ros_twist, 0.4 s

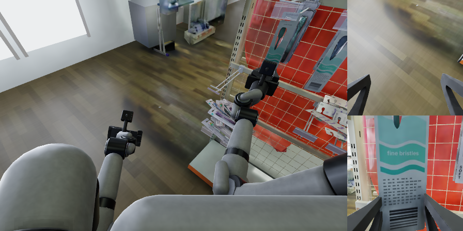R 645 -299 952, 82 -52 24, -54 -84 1, 45. L 538 271 693, 74 11 -66, -3 -98 -21, 89. Base. Camera 62 60 1305, 69 0 -72, 1 -100 0

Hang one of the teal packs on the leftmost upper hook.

right_twist: {linear: {x: 0.048, y: -0.062, z: -0.006}, angular: {x: 0.00, y: 0.00, z: -0.10}}
right_gripper: {position: 0.041}
left_twist: {linear: {x: 0.000, y: 0.000, z: 0.000}, angular: {x: 0.00, y: 0.00, z: 0.00}}
left_gripper: {position: 0.089}
cmd_vel: {linear: {x: 0.000, y: 0.000}, angular: {z: 0.000}}
